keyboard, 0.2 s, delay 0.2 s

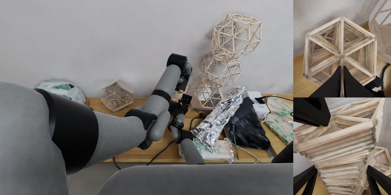R 149 580 542, -4 10 99, 93 38 0, 72. L 154 503 553, 20 88 43, 90 0 -43, 3. Base. Camera 658, 0 72 69, 100 0 0

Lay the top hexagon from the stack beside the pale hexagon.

R> x3 L> r8 w1 x3
